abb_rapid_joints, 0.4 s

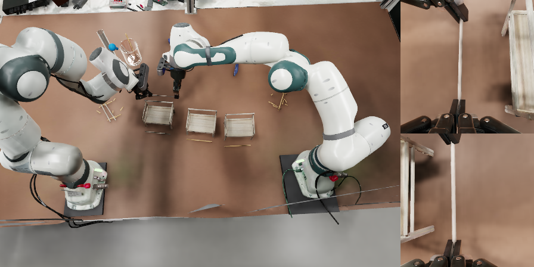R joints 30 66 36 -60 -8 110 -30, 378 100 49, -44 14 -89, 89 -10 -45, 4. L joints -9 15 -25 -144 -57 161 119, 391 238 51, -3 -42 -91, -99 11 -2, 4. Camera -224 12 1145, 34 -2 -94, -5 -100 0
T_ROB_R: MoveAbsJ [30.0,66.4,35.8,-60.4,-8.0,110.1,-30.1], vmax, fine, tool0;
T_ROB_R: g_MoveTo 3.6;
T_ROB_L: MoveAbsJ [-8.5,14.8,-24.8,-143.9,-56.9,161.2,119.0], vmax, fine, tool0;
T_ROB_L: g_MoveTo 3.7;

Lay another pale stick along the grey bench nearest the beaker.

T_ROB_R: MoveAbsJ [30.7,67.0,35.9,-65.9,-7.1,116.8,-27.0], vmax, fine, tool0;
T_ROB_R: g_MoveTo 0.0;
T_ROB_L: MoveAbsJ [-6.5,18.9,-27.0,-145.7,-63.1,163.8,128.8], vmax, fine, tool0;
T_ROB_L: g_MoveTo 0.2;
